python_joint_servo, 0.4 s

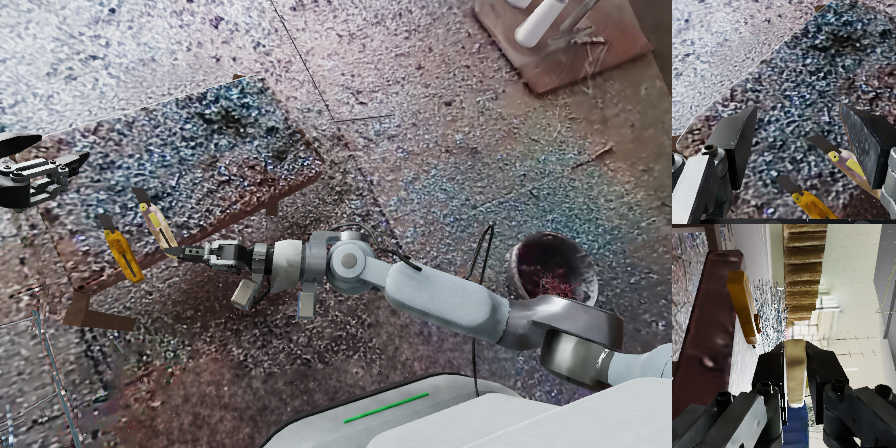R joints -50 81 -27 74 -82 19 18, 371 290 295, 32 95 3, -2 -2 100, 13. L joints 63 29 2 -117 -91 0 10, 469 356 466, 66 -33 -68, -51 -85 -9, 53. Camera 191 161 864, 28 -23 -93, -26 -95 16
right.servo_j([-0.871, 1.421, -0.473, 1.297, -1.429, 0.330, 0.318])
right.gripper.move(0.013)
left.servo_j([1.097, 0.514, 0.036, -2.039, -1.580, 0.003, 0.183])
left.gripper.move(0.053)

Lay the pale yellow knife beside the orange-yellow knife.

right.servo_j([-0.837, 1.429, -0.544, 1.189, -1.400, 0.286, 0.401])
right.gripper.move(0.000)
left.gripper.move(0.054)
